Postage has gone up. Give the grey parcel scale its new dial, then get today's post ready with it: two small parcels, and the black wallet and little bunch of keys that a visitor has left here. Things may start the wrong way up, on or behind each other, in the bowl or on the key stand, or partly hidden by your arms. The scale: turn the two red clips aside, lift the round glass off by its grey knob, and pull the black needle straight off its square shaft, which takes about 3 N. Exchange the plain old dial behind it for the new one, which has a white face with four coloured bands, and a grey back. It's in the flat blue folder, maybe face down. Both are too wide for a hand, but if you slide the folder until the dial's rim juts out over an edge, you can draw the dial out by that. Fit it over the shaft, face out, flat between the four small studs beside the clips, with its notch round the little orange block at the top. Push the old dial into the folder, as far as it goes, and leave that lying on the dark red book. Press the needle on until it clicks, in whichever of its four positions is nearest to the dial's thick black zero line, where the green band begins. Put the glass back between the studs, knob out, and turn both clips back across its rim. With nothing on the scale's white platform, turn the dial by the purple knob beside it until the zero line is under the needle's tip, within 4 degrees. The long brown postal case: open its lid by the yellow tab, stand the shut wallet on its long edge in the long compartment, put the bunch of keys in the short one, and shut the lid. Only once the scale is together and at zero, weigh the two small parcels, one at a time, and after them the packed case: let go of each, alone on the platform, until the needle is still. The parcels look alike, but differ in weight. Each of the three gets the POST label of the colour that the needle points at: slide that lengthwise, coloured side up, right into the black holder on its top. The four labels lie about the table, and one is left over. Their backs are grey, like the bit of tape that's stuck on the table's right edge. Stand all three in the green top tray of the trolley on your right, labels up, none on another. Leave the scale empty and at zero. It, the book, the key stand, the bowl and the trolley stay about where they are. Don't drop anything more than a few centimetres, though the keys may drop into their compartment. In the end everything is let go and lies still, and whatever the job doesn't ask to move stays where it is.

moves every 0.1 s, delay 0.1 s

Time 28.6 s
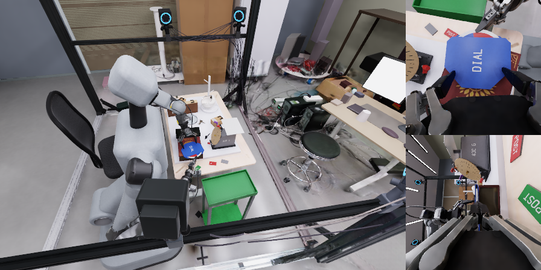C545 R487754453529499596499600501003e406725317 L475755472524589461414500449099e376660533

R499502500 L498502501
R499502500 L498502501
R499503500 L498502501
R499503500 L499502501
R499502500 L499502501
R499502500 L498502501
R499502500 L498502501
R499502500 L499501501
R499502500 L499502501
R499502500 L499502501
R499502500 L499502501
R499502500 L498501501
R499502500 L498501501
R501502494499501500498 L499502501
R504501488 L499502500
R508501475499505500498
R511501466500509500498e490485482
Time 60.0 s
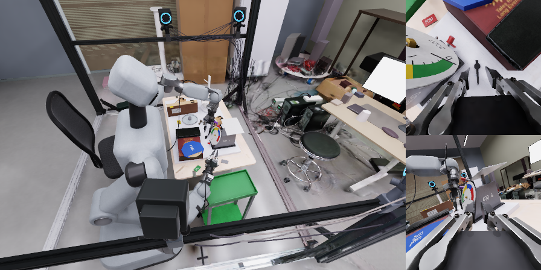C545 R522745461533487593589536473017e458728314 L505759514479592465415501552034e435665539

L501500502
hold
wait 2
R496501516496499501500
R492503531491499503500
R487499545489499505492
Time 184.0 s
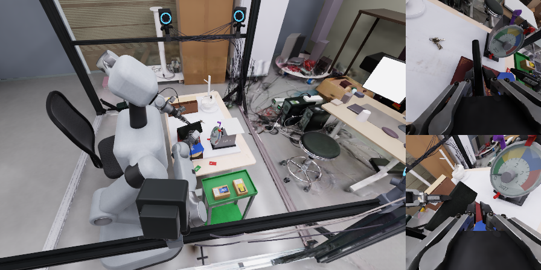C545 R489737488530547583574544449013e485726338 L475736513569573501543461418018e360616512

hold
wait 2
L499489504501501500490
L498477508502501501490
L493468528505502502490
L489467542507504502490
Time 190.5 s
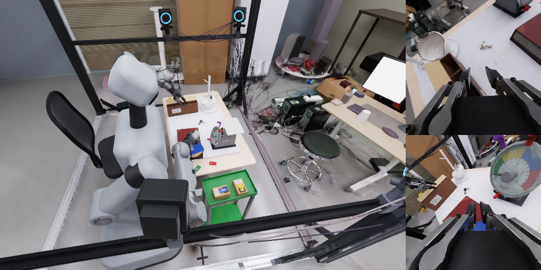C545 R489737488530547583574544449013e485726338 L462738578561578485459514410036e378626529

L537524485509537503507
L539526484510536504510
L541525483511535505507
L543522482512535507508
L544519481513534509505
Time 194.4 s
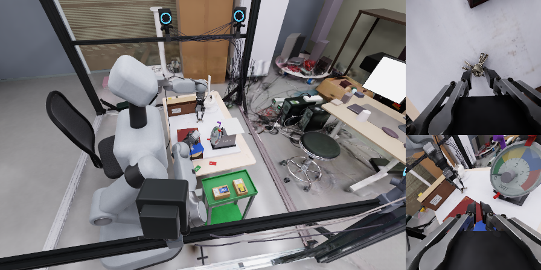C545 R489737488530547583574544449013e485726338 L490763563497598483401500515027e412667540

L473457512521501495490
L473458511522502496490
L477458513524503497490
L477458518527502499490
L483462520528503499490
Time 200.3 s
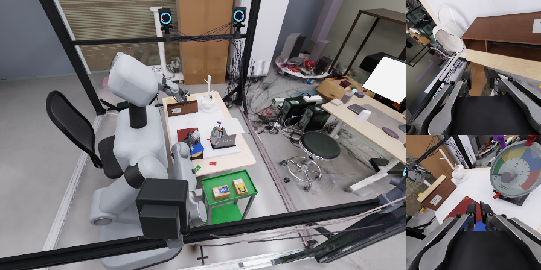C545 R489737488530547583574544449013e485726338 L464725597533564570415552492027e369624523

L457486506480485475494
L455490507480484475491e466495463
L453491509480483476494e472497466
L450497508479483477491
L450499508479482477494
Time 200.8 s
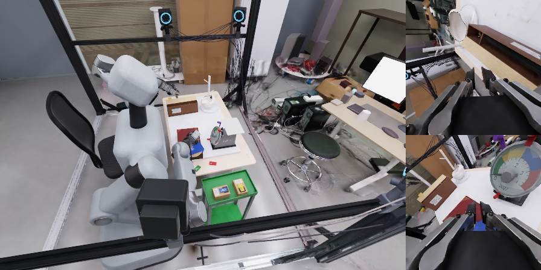C545 R489737488530547583574544449013e485726338 L444721598548570553452572449015e351621505

L451505508478482478494
L454507507478483478500
L457512508477483479491e491515494
L459516507476483480494e494517500
L465521506475484481500
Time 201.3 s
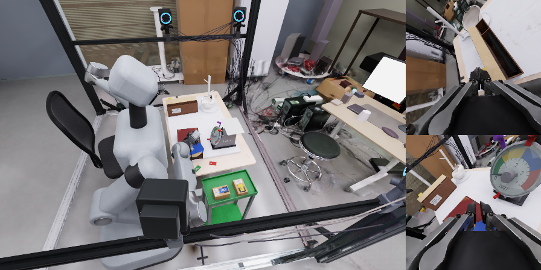C545 R489737488530547583574544449013e485726338 L423724599562568540499551414001e343629498

L470524505475485481500
L478527504476487482500
L483530503477488484500
L490528503484492490500
L495525502491496495500
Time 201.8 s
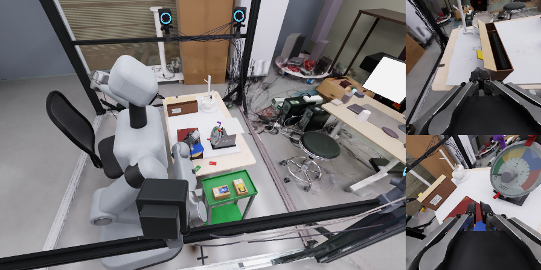C545 R489737488530547583574544449013e485726338 L413736599575561527530506405000e343643503

L499513501497499498500
L500505500
hold
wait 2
L510503498500499499500
L519507496
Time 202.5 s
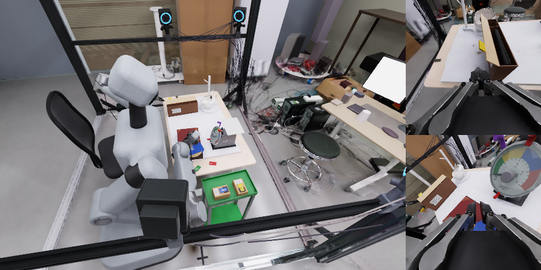C545 R489737488530547583574544449013e485726338 L412741600576560526532501405000e344647505

L519498490500499499500
L513486489
L507480486
L506480484
L507484479
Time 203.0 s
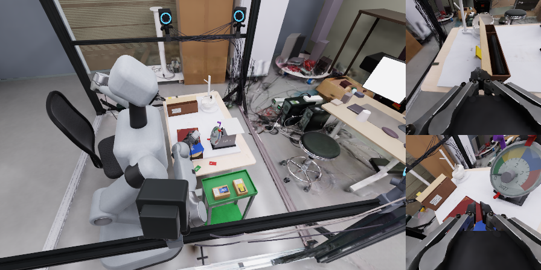C545 R489737488530547583574544449013e485726338 L418738596576559528534501406000e342644501

L507488477
L508496474
L508502474
L508510476
L506516479
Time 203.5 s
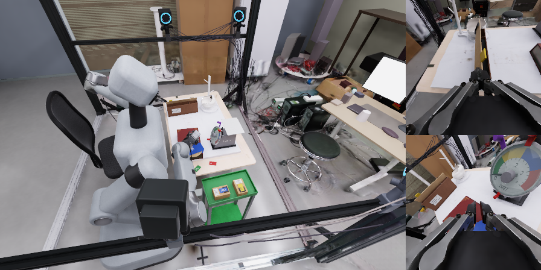C545 R489737488530547583574544449013e485726338 L421734586576559528534502406000e339639494

L504516486
L502512492
L501506497
L501502499
hold
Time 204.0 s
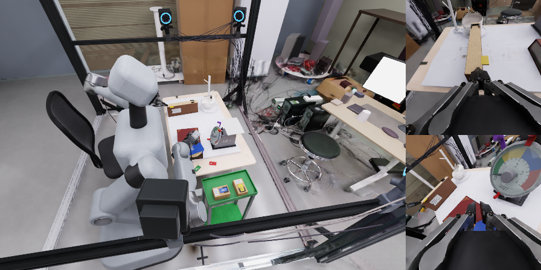C545 R489737488530547583574544449013e485726338 L422741580576559528534501406000e338641493

hold
hold
L503490502499501501514
L506479504499501502509
L515479508499502505528
L523488508498503506521
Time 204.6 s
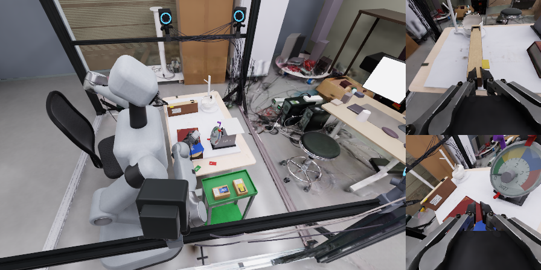C545 R489737488530547583574544449013e485726338 L423737581575561527533501406009e338639494

L528494509498504507537
L526496509498503507526
L526499510498503507534
L526502510498503508522
L522503510499502507513
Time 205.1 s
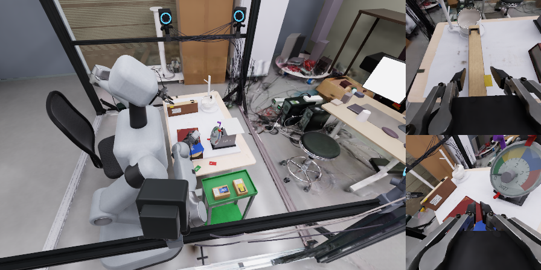C545 R489737488530547583574544449013e485726338 L436735586567572520528500404061e346634504

L518503509499502505500
L508503505499501503500
L503500502e505495504
Le502494501
hold
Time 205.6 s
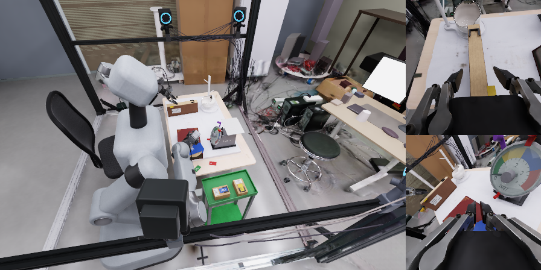C545 R489737488530547583574544449013e485726338 L442737588563576517526500403068e351633511

hold
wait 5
L508508503
L516517505
L521523504498500501500
L520524505
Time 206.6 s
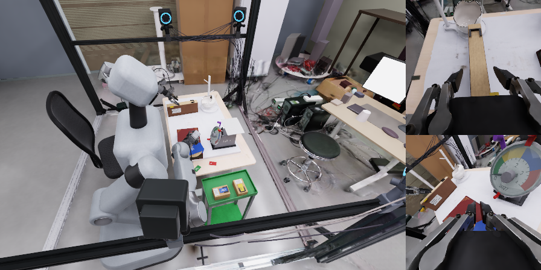C545 R489737488530547583574544449013e485726338 L446740590563576517526500403068e354635514

L516520505
L512517503
L506509502500500500460
L502504500500500500460
L498501501500500500460
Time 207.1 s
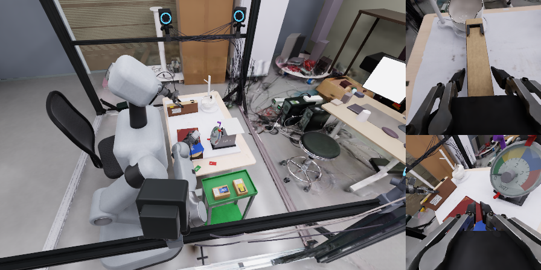C545 R489737488530547583574544449013e485726338 L453748591562577516526500403052e360638521

L498501501500500500460
L498501501500500500460
L499501500500500500460
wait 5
L499487500
L499474499
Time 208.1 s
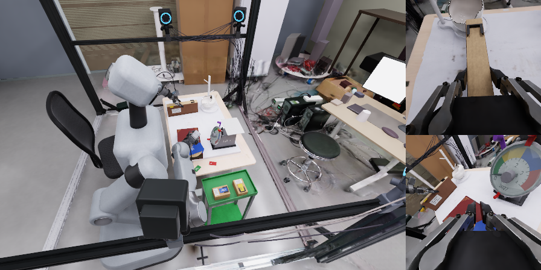C545 R489737488530547583574544449013e485726338 L453748591562577516526499403046e359638520

L509457491500503500490
L519449482500506499490
L526446474500508499490
L525448473501508499490e496480489
L528449471501510499490e499479492
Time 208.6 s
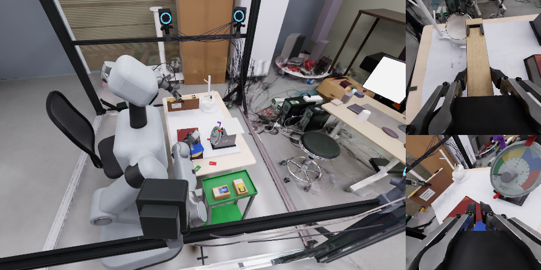C545 R489737488530547583574544449013e485726338 L457728584562578511519499402046e355633515

L528451469500511500490
L529453469500511500490
L530453470501511500490
L532456468501512500490e511480502
L534457467501513500490e515477504
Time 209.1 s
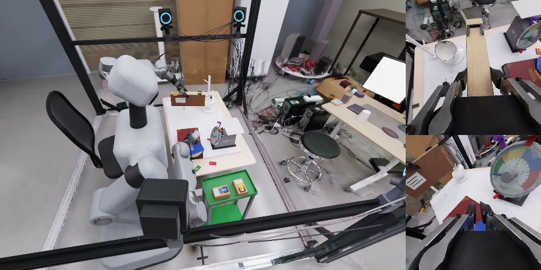C545 R489737488530547583574544449013e485726338 L470707569562579499501498400046e356627514

L533462465500514501490
L535464465500515500490
L538466463500516499490e522487512
L539468464500515499490e527483513
L540474464501516500490
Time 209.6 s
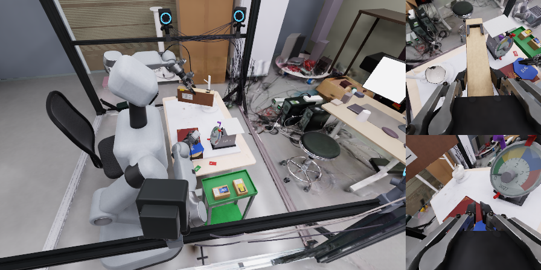C545 R489737488530547583574544449013e485726338 L487690552559579484476497403046e365620519

L541477462500517500490
L544480461500518499490e537500522
L545483462500518498490e542498521
L545491461499519499490
L545497461499519499490
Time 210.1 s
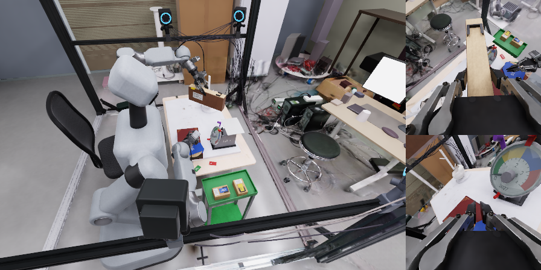C545 R489737488530547583574544449013e485726338 L507681533551579467448498415046e383619528

L546501462499518498490e555492513
L546505463499518498490e560475503
L545514466499518499490
L544519466499518500490
L543524468499516500490
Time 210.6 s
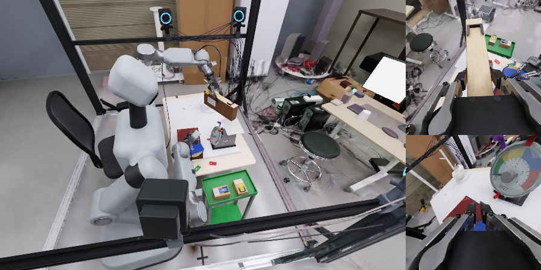C545 R489737488530547583574544449013e485726338 L530685515540577450423498436046e412615533

L543525469499516500490
L537527475499514500490
L534526478499512500490
L520522487499506500490
L509517494
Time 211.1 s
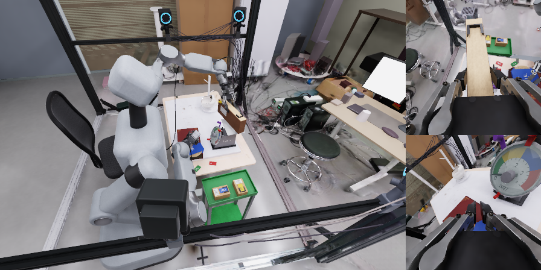C545 R489737488530547583574544449013e485726338 L547697502527576441410498456046e442614529

L503508498
L502501498
L502497498
L502496498
L502496497
L502496497
L502497498
L501497498
L501497498
L501498498
L501498498
L501498497
L501498498
L501498498
L501498497
L501498498
L501502498
L501507498
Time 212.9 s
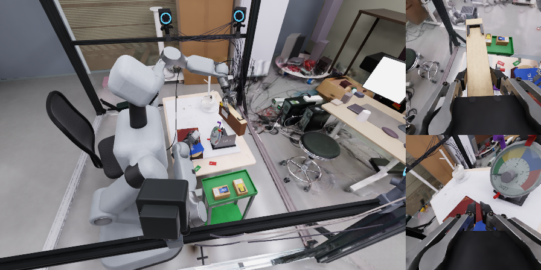C545 R489737488530547583574544449013e485726338 L548701502527576441410498457046e445616529

L501511498
L500512498
L500512498
L500512498
L499508498500501500520
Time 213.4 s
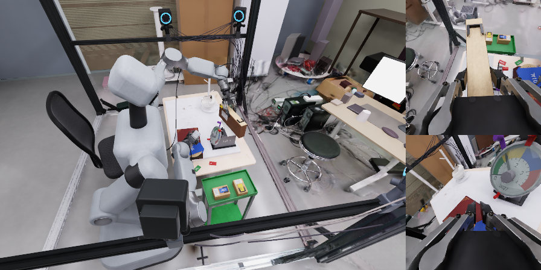C545 R489737488530547583574544449013e485726338 L549706502527576441410498457046e446617529

L499503497500501500520
L500500498500500500518
L499501498500500501506
L499501498
L499501498
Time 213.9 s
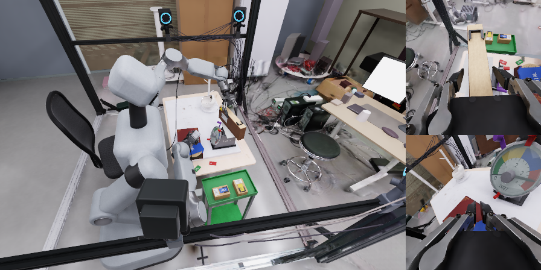C545 R489737488530547583574544449013e485726338 L549707502527576441410498457065e446618529

hold
L497490502
L496478505
L498469509
L497468511
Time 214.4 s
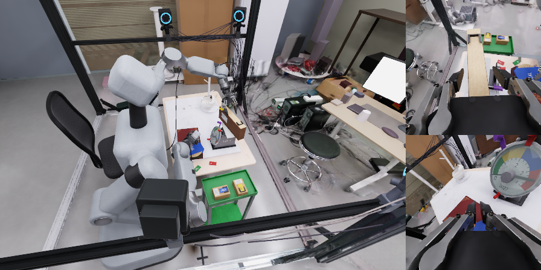C545 R489737488530547583574544449013e485726338 L548704502526576440410497457065e446617529

L497474509
L498480507
L498491504
L499497503
L499501501
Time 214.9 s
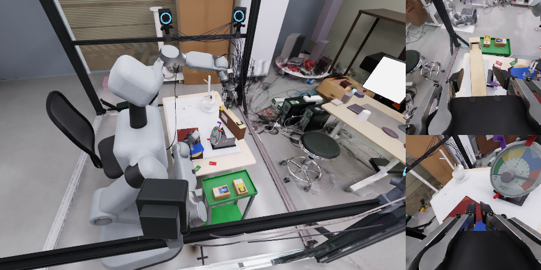C545 R489737488530547583574544449013e485726338 L547692505527576440410498457065e443613528

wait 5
L494502490503510497500
L489502480507520494500
L486507467510530493495
L485510461511535492495
L483519459512536492493
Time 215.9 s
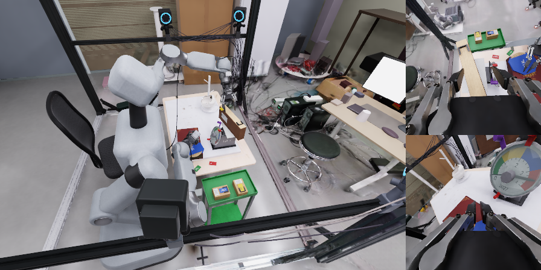C545 R489737488530547583574544449013e485726338 L543694498515580443401510488062e446611526

L482524459512536492500
L482530458511537492494
L482534458511537492500
L480542459511537493494
L480545458511537493500e521512495
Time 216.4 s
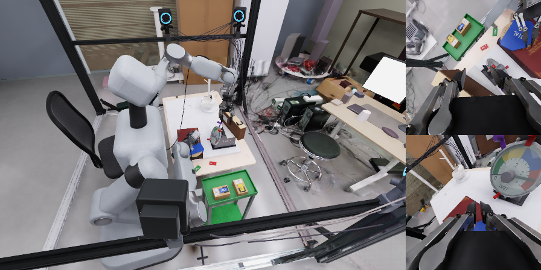C545 R489737488530547583574544449013e485726338 L535709480496591459417520552054e455609520

L479551460511536494494e522522500
L481552458509535493500
L481555461508533494494
L480556464508531495500
L481558468508529495500e529532492
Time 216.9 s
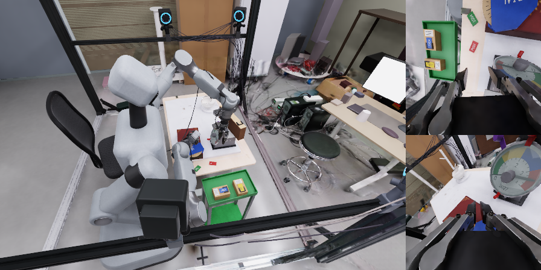C545 R489737488530547583574544449013e485726338 L528735465492598484465513593046e467617516

L481559468507527495500e529536491
L483554471505523496500
L484547476504519497500
L489535484503514498500
L491526487502510499500
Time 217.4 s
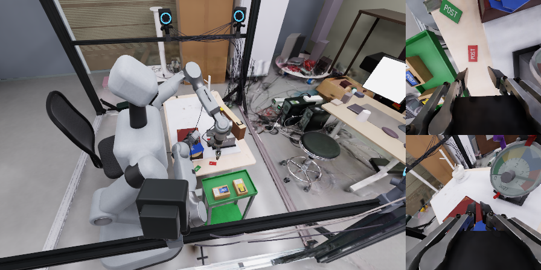C545 R489737488530547583574544449013e485726338 L523761454498600498505502600044e479630511

L495513493501505499500
L496505496e504499495
Le502496496
hold
hold
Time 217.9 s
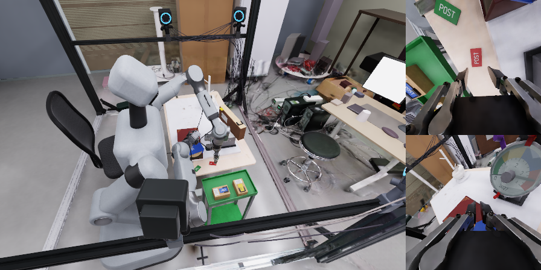C545 R489737488530547583574544449013e485726338 L521766452499600500512501599044e482633508

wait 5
L499510499
L499520498
L497521500
L498516501501499501500
L500510501e506502492
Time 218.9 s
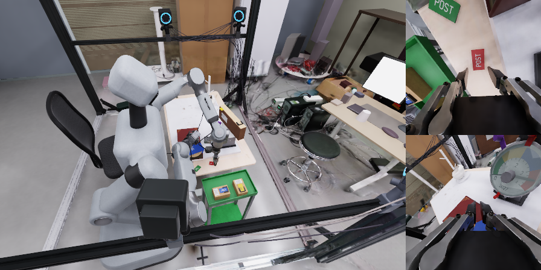C545 R489737488530547583574544449013e485726338 L520771451499600499512501599044e484636507

L501508501e505499492
L501504502501500500460
L502501502500500500460
L500501501500500500467
L500501501500500500472
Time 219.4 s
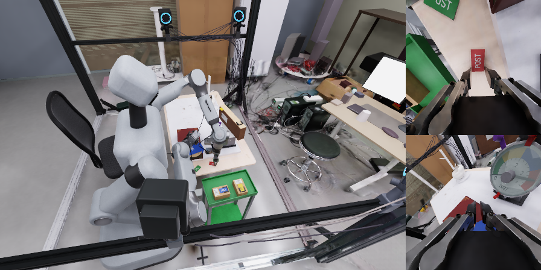C545 R489737488530547583574544449013e485726338 L521774450499600500512500599029e485636505

L500501501500500500472
L500501501500499500472
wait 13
L500487502
L500473503500498500490
L507453508501490499490
L511441512501484499490
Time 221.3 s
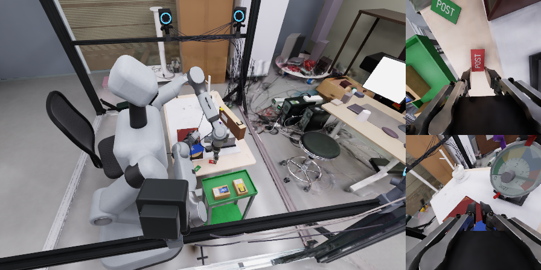C545 R489737488530547583574544449013e485726338 L520767452498600500507500600029e483632506

L517436516501480498490
L517436517501478497490
L518438519501476497490
L518438520501474497490
L520439524502471497490
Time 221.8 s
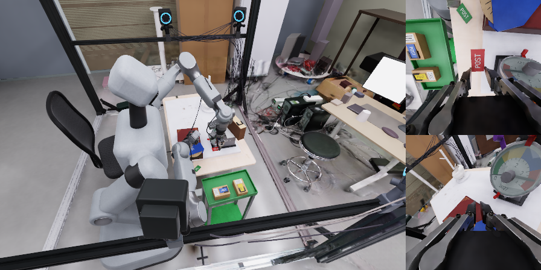C545 R489737488530547583574544449013e485726338 L525741459498600501472498596029e472616510

L522439525502470497490
L523442528501467497490e479482504
L524443530501465497490e482483501
L524449530501464497490
L524454531502463497490
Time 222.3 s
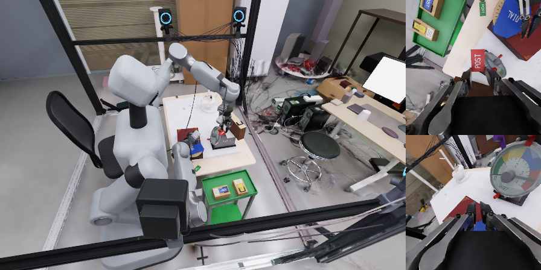C545 R489737488530547583574544449013e485726338 L533713472499600503423497564029e462605512

L522465531502463498490
L523471531502463497490
L522481531502463498490e504488486
L521487531501463498490e507490484
L520497531502466498490
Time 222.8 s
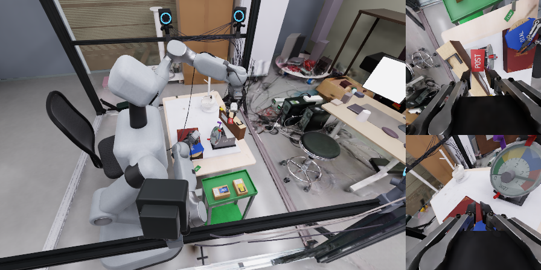C545 R489737488530547583574544449013e485726338 L544697488498600504400499494029e461599508

L518504528502470498490
L513509518501478499490
L510509513501484499490e510496486
L506504506501493500490e507493486
L502499507
